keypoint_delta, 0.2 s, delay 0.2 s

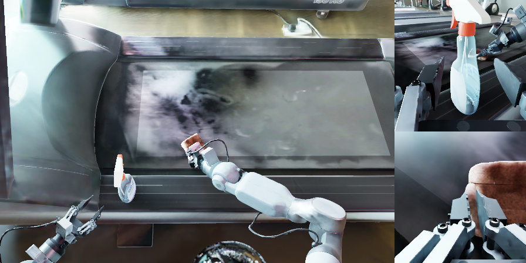R -22 1258 590, -48 62 62, 79 1 61, 9. L -326 1092 314, 59 6 81, 81 0 -59, 54. Camera 1280, 2 88 48, 100 -2 0

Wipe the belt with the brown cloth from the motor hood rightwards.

R570506499519504512506504499 L500500500504500497497500503
